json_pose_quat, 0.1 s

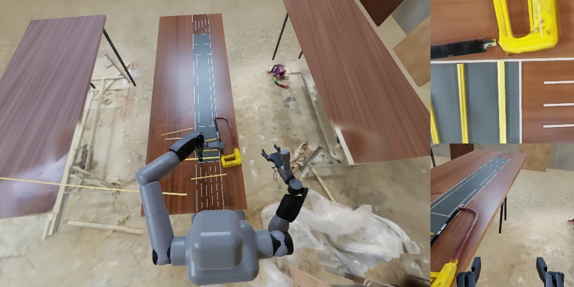R 468 -320 194, 93 25 -28, 27 -96 2, 70. L 505 90 39, -1 1 -100, -100 -1 1, 33. Camera 66 10 1190, 42 -2 -91, -6 -100 -1
{"right": {"position": [0.468, -0.320, 0.194], "rotation": [0.074, -0.791, -0.112, -0.597], "gripper": 0.070}, "left": {"position": [0.505, 0.090, 0.039], "rotation": [0.001, 0.710, -0.704, -0.006], "gripper": 0.033}}

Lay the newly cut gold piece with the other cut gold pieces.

{"left": {"position": [0.508, 0.090, 0.087], "rotation": [0.000, 0.710, -0.705, 0.000], "gripper": 0.060}}
